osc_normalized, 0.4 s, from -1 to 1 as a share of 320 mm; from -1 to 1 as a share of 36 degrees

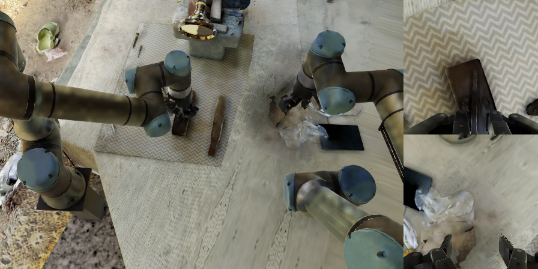R 247 -310 211, 0 0 -100, -42 91 0, 65. L 280 71 73, 0 1 -100, 45 90 0, 21. Camera -295 -17 1115, 43 1 -90, 5 -100 1

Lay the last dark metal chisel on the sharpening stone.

[0.000, 0.000, 0.000, 0.000, 0.000, 0.000, -0.50, -0.001, 0.000, 0.065, 0.009, 0.003, 0.000, 0.33]
